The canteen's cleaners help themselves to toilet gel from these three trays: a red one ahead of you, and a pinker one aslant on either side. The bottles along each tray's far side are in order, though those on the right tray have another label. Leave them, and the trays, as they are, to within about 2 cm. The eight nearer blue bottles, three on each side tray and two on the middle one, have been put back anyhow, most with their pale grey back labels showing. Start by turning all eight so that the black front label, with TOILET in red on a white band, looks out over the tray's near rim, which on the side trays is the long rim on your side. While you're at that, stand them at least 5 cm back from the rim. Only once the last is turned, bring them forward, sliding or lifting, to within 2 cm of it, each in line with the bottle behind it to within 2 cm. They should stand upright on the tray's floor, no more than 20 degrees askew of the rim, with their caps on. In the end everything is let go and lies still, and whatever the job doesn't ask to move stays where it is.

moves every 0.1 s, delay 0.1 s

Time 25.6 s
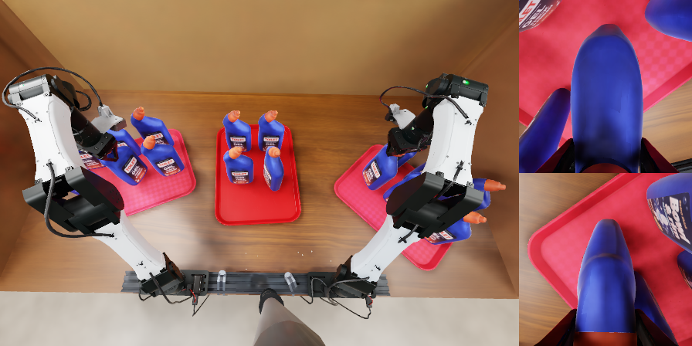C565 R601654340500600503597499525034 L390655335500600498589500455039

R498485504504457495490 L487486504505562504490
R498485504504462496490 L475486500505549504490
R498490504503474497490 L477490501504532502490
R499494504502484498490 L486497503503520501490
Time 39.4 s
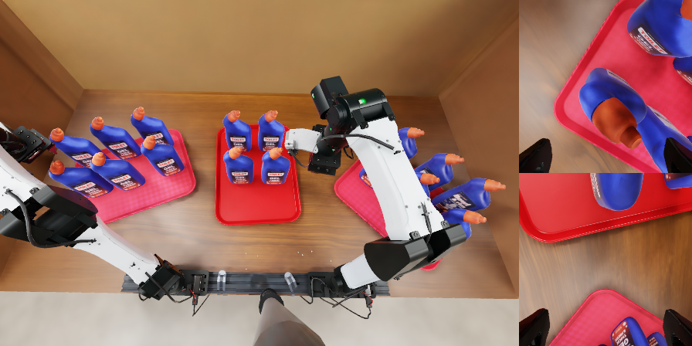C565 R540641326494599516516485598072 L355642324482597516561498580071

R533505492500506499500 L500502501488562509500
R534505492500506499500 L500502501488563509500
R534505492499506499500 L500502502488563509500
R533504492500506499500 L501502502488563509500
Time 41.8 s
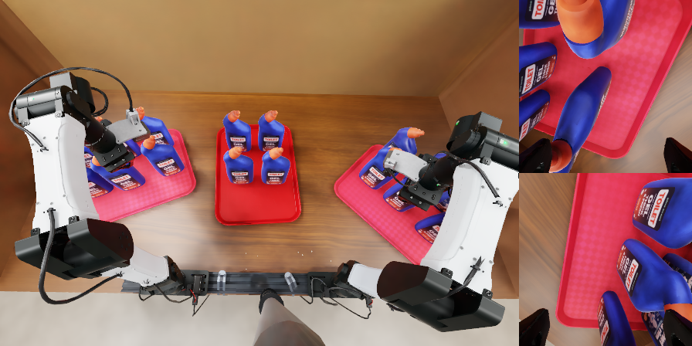C565 R597641306508598516554482582072 L409642330492598519561520423071

R526506499498503500500 L542503507501508497500
R528505500498503500500 L544503507501508497500
R528503501499503500500 L543503506501508497500
R528502501500503500500 L542502506500508497500
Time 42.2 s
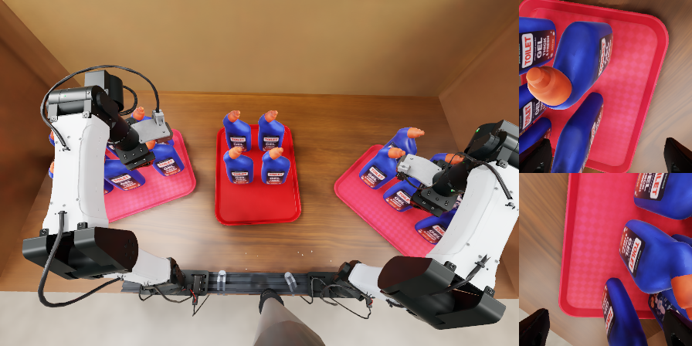C565 R604642303509599514559483579072 L423642332495598520550520416071

R529502501500503500500 L542502507500508497500
R528503501500503500500 L541502507500508497500
R528503502500503500500 L542502508500508497500
R529503501500503500500 L543502509500508497500
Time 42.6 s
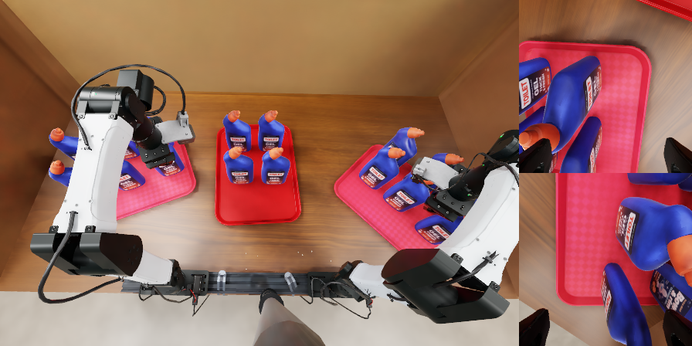C565 R612641300511599513563483576072 L437642333498598520539519410071

R529503502500503500500 L542502510499507497500
R530504501500503500500 L542503511499507497500
R530504501500503500500 L543504511498508497500
R530504501500503500500 L543504510498508497500
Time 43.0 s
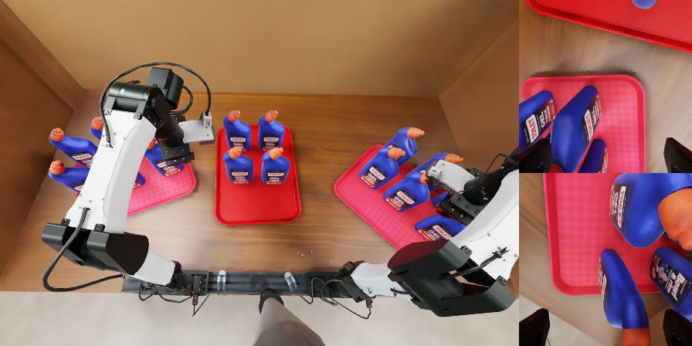C565 R620641297512599512567483572072 L451641335502598521528520406071

R530504501500503500500 L544504510498508498500
R531504500500504500500 L544504510498508498500
R530505500500504500500 L543504510498508498500
R522505502 L528505508498504498500
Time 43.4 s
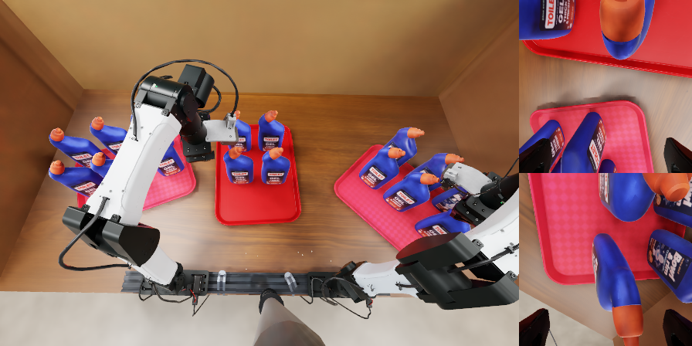C565 R628641295513598511571483569072 L465641336505598520516519403071

R531493499500503499500 L535493509500506497500
R543480496501504497500 L547480510502510497500
R537485497501503497500 L540484511503508496500
R522498501 L524496508501504497500
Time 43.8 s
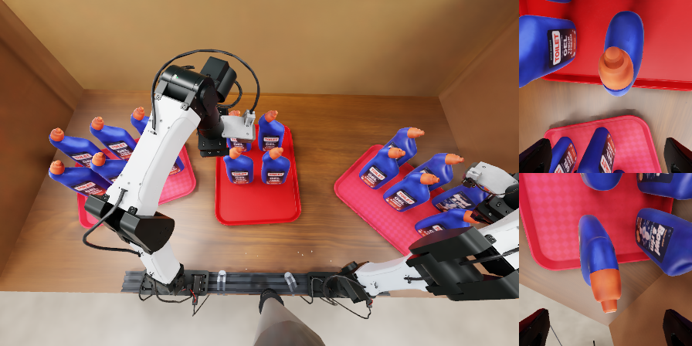C565 R638636292518598512574479564072 L476636338508597521505521402071

R508506503 L508505504
R506507505 L505506505
R505507505 L505506505
R505507505 L505506504
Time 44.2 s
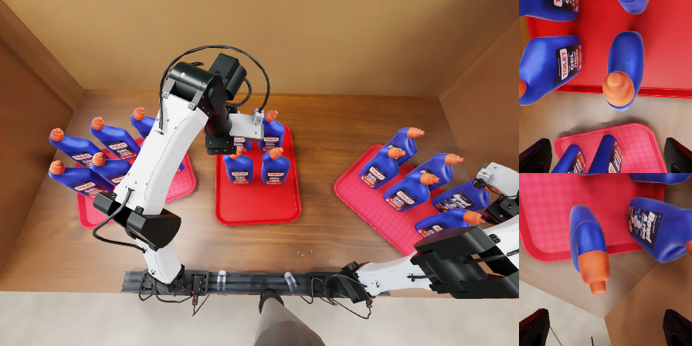C565 R640634291519597512574478564072 L479635338509597522503522402071

R504507504 L504506503
R503504503 L503503501
R501501502 L502501500
hold
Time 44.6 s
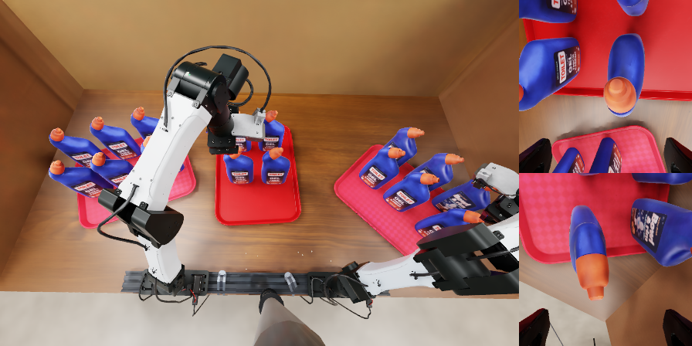C565 R641636292517598511574480564072 L480637339509598520503520402071

hold
hold
hold
hold
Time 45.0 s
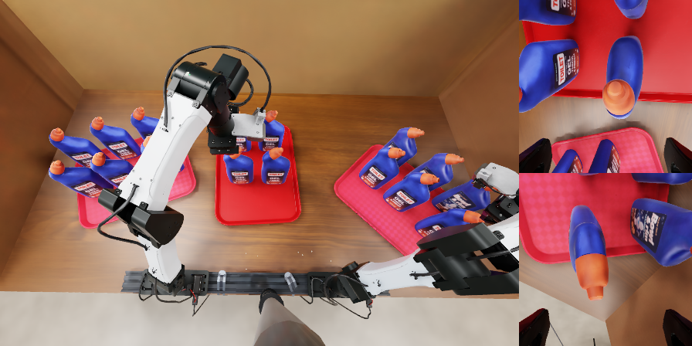C565 R641636292517598511574480564072 L481637339510598520504519402071

R499514500498500504496 L499515501496499502496
R499529500496500508500 L499530501491499504500
R498537499495500510500 L498538501489499506500
R498546499493500512500 L498547500486500507500
R497548499493499513500 L497547499486500507500
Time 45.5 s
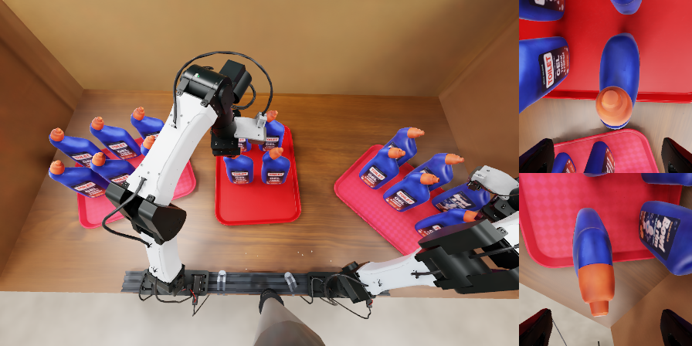C565 R641643292511599508575486565068 L481644339507599513504513401068

R496542498494499511500 L497540498488500506500
R496541498496500508500 L497540499491500504500
R496541498498500505500 L498540498495500503500
R495530497498500505460 L497530496496500502460
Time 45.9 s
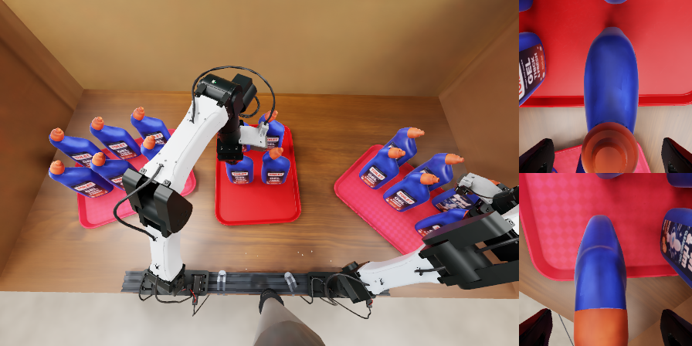C565 R642656292503600503575496566068 L481656340502600503504503400068

R493516496498500504460 L496515494497500502460
R495506498499500502460 L497503496499500501460
R496506498500500502464 L497502497499500501462
R496506498500500502464 L497502497499500501462
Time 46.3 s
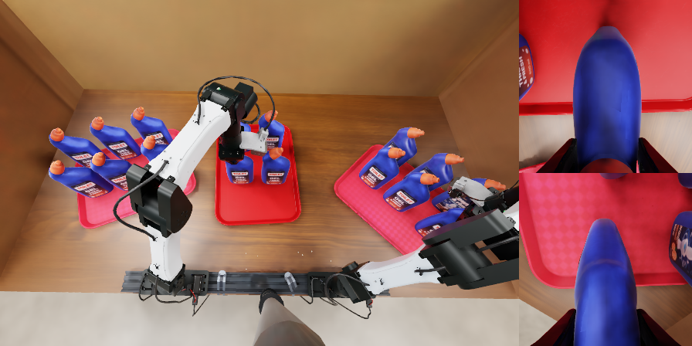C565 R641660292501600502575498566036 L481662339500600500504500400038

R496506498500500502464 L497502497499500501463
R496486498501500500490 L497481497502500500490
R496465499502500498490 L498461497504500499490
R493465494502499497490 L500461485504500498490
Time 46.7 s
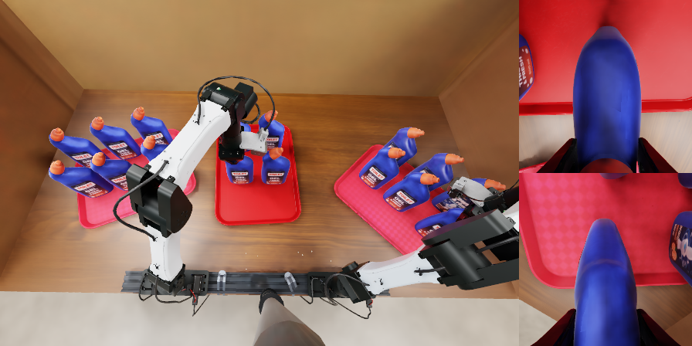C565 R640659292500600501575500566036 L480661338500600498504498400038

R494470491504499494490 L506468477507500497490
R496477493504499492490 L507478478507500497490
R490477487504499493490 L507477467506500497490
R486477483504499493490 L508477462507500496490
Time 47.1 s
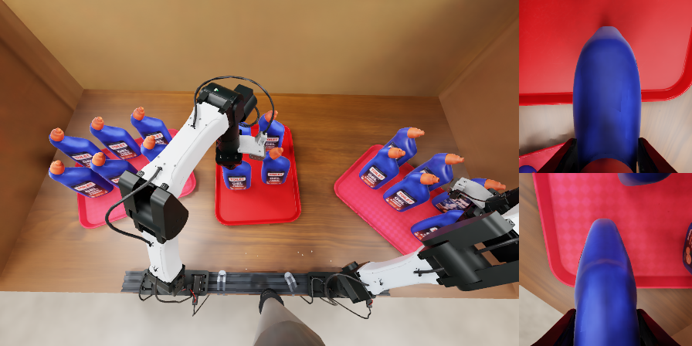C565 R637657290496600500574503567036 L479658332498600497505497400038

R489479485504499493490 L507477469507499496490
R489480485503498493490 L508478467506499496490
R488481485503498493490 L508480464506499496490
R490482486503499493490 L506483469505499497490
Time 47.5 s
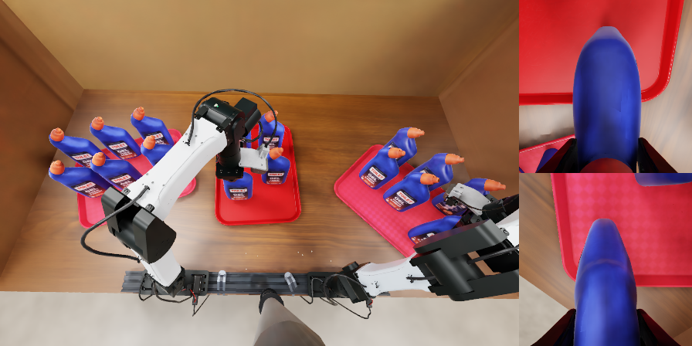C565 R632656285497600501573502568036 L481656321499600498505498400038

R489482485503499493490 L508482467505499496490
R487482484503499493490 L508483465506498496490
R489483486503499494490 L506484471505498496490
R495488491503499494490 L505488483505499496490
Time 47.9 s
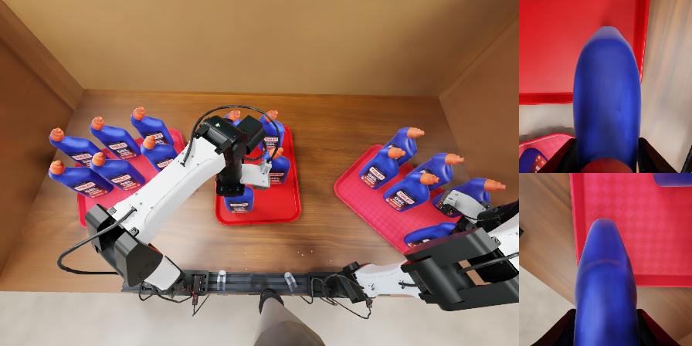C565 R627655281497600501573501569036 L482656309499600498505498400038

R499493496502499494490 L504494495505499496490
R500497498502500494490 L502499499505500497490
R501497498502500494490 L502499499504500497490
R501496498502500494490 L501497498504501497490
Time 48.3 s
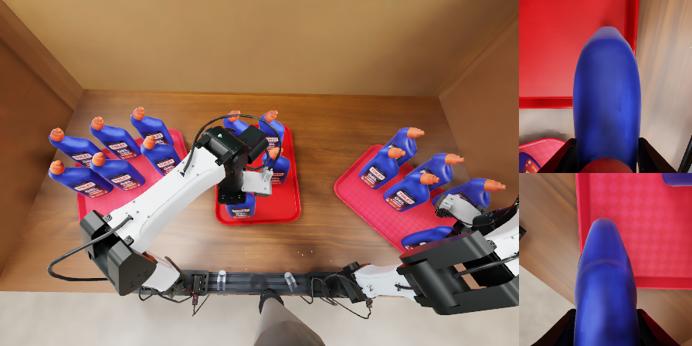C565 R626658279497600501572501569036 L483658307499600498507499400038

R501495499502500495490 L502496499505501497490
R499496498502500496490 L500496497504501498490
R497500497501500497490 L499497496503501499490
R498499497501500498518 L500496496502501499517
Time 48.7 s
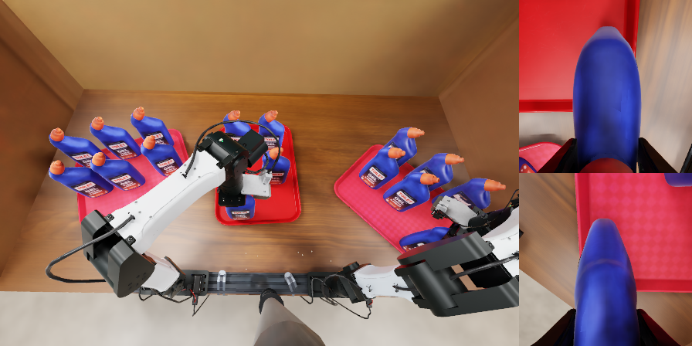C565 R626660279499600502572500569036 L482661306499600499507499400038

R499499498500500499518 L500495497502501499517
R500499498500500499516 L500495498502501499515
R501498498 L501495498
R501498498 L501495498
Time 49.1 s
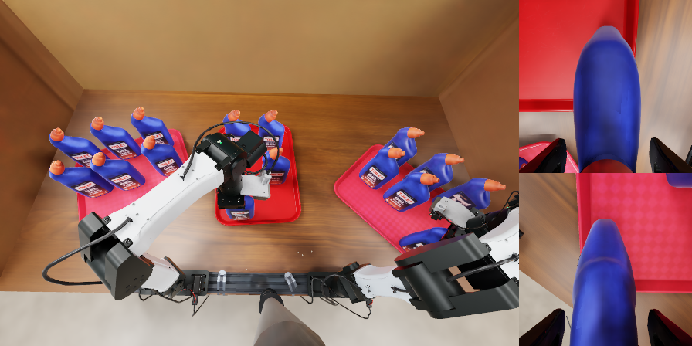C565 R625660279499600502572500570053 L482661306500600499507499400053

R501497499 L501496498
R501480499500501499519 L501480499501501500518
R501464499500501500519 L500465499500501501518
R502448516503501494509 L503450503504493497509
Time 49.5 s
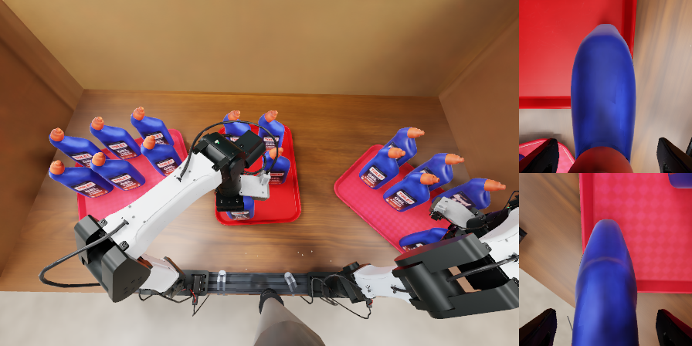C565 R624657278498600501572501570067 L481658305500600499507499400067

R504445532506501489500 L507447508508485494500
R501464532505501492500 L505466506505467495500
R500483525503502496500 L504483504502452496500
R499497516500503500500 L502495502498438496500
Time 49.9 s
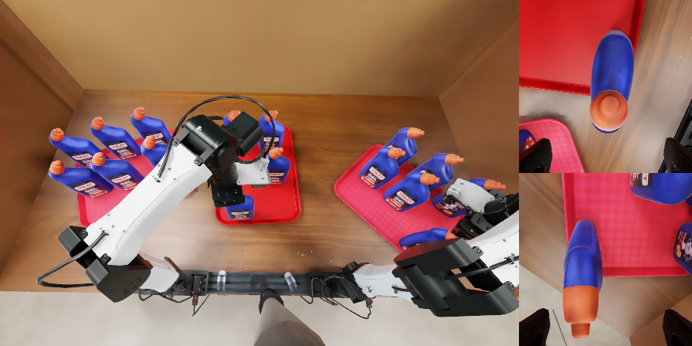C565 R625642285508599507570490571072 L482644306505600505525504403071

R499499516 L502496502497428496500
R500497516501503500500 L501496502496422496500
R500497515501503499500 L501496502496419495500
R500497515 L502497502496418495500
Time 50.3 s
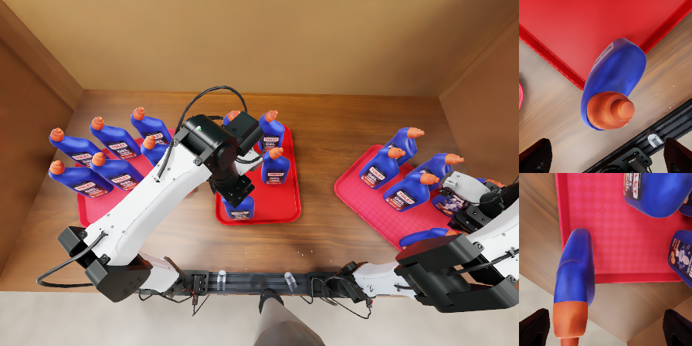C565 R624643290507600507571490570072 L482643305505600505581499441071

R499497516 L502497502496417495500
R500497517501502499500 L502497502496420495500
R500497516 L502497502497424496500
R500496516 L490497509498439496500
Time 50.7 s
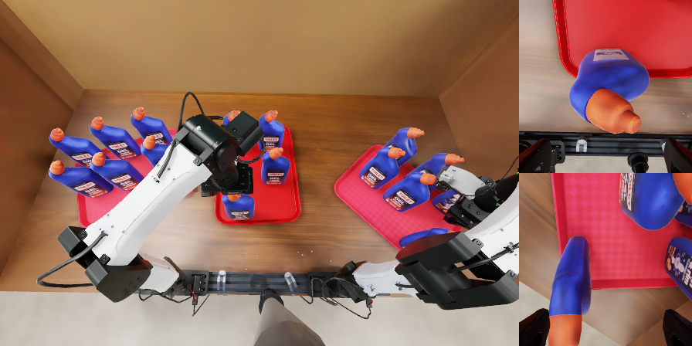C565 R623643293506600507571490570072 L483643305504600505599495516071

R501496517502502498500 L478497516500453497500
R501497517502502498500 L468497520501463498500
R502497518502502498500 L464498521502469498500
R502497518 L463499521502473499500
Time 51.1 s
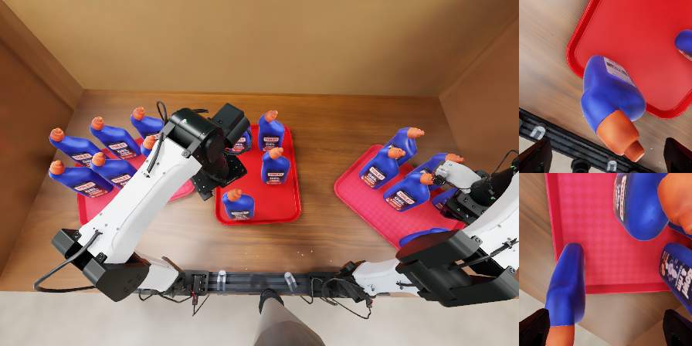C565 R622643297507599508571489570072 L477643309505600507579492561071

R502497519 L463500521501475499500
R501497518502502498500 L464501521501476499500
R501497518502502498500 L464501521502476499500
R501496518502502498500 L464501521502476499500
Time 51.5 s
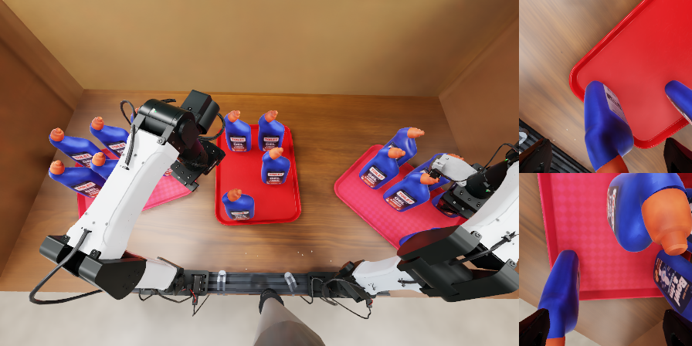C565 R621643301507599509571488570072 L465642317505599510558489581071

R502497518502501498500 L464502520501477499500
R502497519502501498500 L464502521501477499500
R501497518502502498500 L464502523501477499500
R501497519502502498500 L464502525501476499500
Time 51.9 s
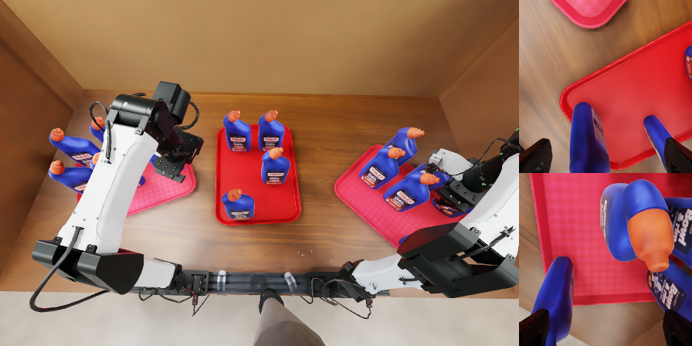C565 R621643305508599510570487570072 L453642323503599514535486593071

R501497519502502498500 L464501527501476499500
R502497519502502498500 L464500527502476499500
R501497518502502499500 L464500527502476499500
R501497518502502499500 L463500526502476499500
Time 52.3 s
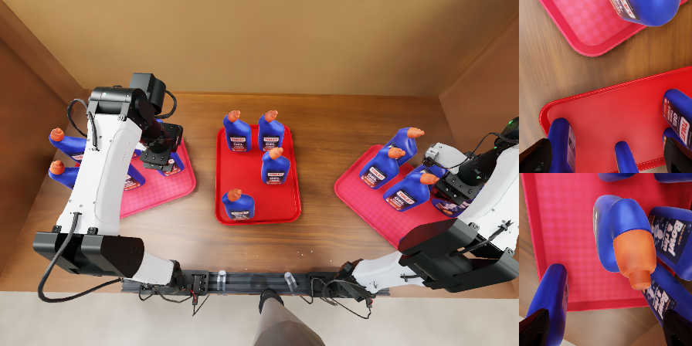C565 R620643310508599512570486570072 L442643330501599516510484598071

R501497519502501498500 L462500527502476499500
R500497519502501498500 L462500527503475498500
R500497519502501499500 L463501526503476498500
R501497515502502499500 L474501519502483499500
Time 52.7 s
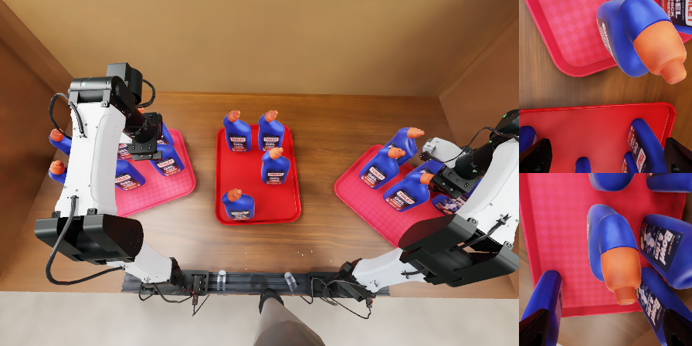C565 R620643314509599513570485570072 L430642338499598518485482597071

R501486516503502498500 L468489522503483499500
R500473520505502497500 L460477528504480499500
R499477517504501497500 L465482522503484500500
R500488511503502498500 L481495513501491500500
